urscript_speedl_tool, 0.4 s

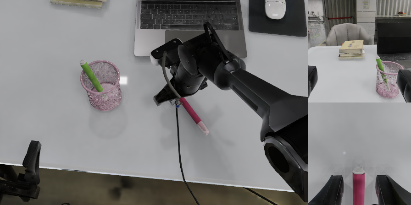R 65 708 378, -8 99 13, 84 -1 54, 34. L -254 536 192, 16 -2 99, 99 6 -16, 89. Camera 733, 0 89 45, 100 0 0

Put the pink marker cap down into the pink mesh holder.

speedl(in_tool([0.006, -0.001, 0.029, -0.01, -0.01, 0.01]), a=5) # right
rq_move(161) # right
speedl(in_tool([0.000, 0.000, 0.000, 0.00, 0.00, 0.00]), a=5) # left
rq_move(0) # left
